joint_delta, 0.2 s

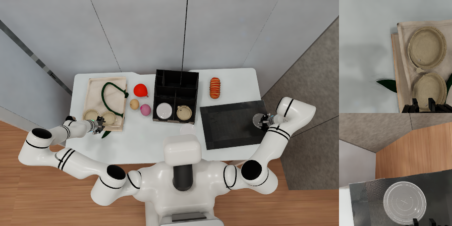R joints 69 62 -60 73 64 25 -2, 302 -488 67, 19 -1 -98, -98 7 -19, 22. L joints -44 -39 2 -95 -107 9 84, 332 404 120, 34 -7 -94, 92 -19 34, 23. Camera -40 37 1278, 34 0 -94, -4 -100 -1

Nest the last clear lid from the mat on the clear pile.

R488505491477492518512501 L500500500500500500500499
